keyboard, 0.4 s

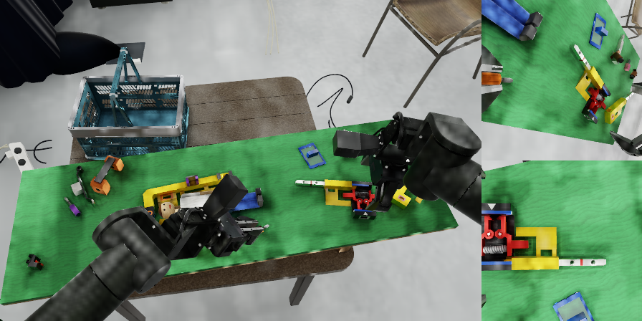R 279 732 404, -17 99 1, 8 0 100, 106. L 26 750 317, 67 67 32, 53 -13 -84, 13. Camera 937, 0 84 55, 100 0 0

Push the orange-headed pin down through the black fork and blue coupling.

R> x1 L> a35 r22 w6 k18 q19 l7 x13
